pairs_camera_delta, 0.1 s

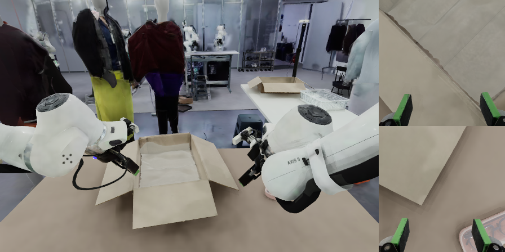R 208 173 706, -17 58 80, 79 -41 46, 82. L -211 144 709, 23 57 79, 83 30 -47, 83. Camera 558, -3 -90 -43

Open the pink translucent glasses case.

R: position x=+3 y=-1 z=+2 rotation rx=-0.9 ry=+1.9 rz=+1.4 | L: position x=+0 y=-4 z=-2
